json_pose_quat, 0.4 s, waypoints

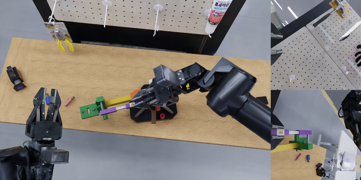R 405 13 364, -27 78 -56, 94 33 0, 13. L 365 253 477, 94 -1 33, 20 -77 -60, 23. Camera 136 -7 1164, 36 4 -93, 11 -99 0
{"right": {"position": [0.405, 0.013, 0.364], "rotation": [0.384, -0.513, -0.719, -0.271], "gripper": 0.013}, "left": {"position": [0.365, 0.253, 0.477], "rotation": [0.274, -0.545, 0.198, -0.767], "gripper": 0.023}}

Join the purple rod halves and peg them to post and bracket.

{"right": {"position": [0.410, 0.015, 0.363], "rotation": [0.384, -0.513, -0.718, -0.271], "gripper": 0.000}, "left": {"gripper": 0.024}}
